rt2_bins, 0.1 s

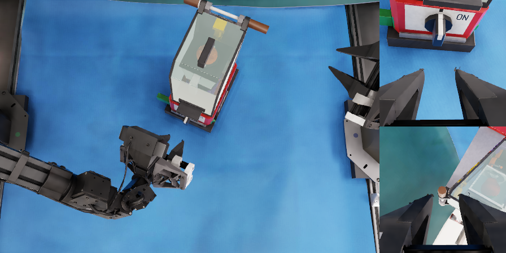R 73 -245 290, 59 53 -61, -80 32 -50, 24. L -24 29 78, 68 -42 -60, -39 -90 19, 28. Camera -153 3 790, 22 -1 -97, 1 -100 1

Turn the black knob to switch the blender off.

0 128 128 128 128 128 128 161 124 130 133 128 128 128 143
